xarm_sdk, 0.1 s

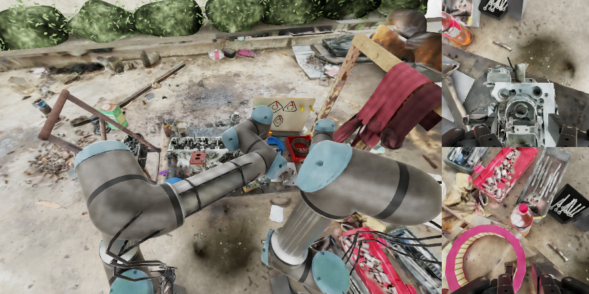R 421 -487 73, -20 -16 -97, -64 77 0, 27. L 442 -149 182, 0 1 -100, -34 94 1, 66. Camera -43 26 924, 63 -4 -77, -8 -100 -2
right.set_servo_cartesian([421.3, -486.9, 73.2, 179.9, -14.9, -140.1])
right.set_gripper_position(263)
left.set_servo_cartesian([441.6, -149.0, 182.0, 179.5, 0.0, -160.0])
left.set_gripper_position(641)

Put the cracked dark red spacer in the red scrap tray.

right.set_servo_cartesian([421.5, -486.9, 73.5, 179.9, -14.9, -140.1])
right.set_gripper_position(257)
left.set_servo_cartesian([441.7, -149.8, 186.4, 179.8, 0.1, -160.0])
left.set_gripper_position(636)
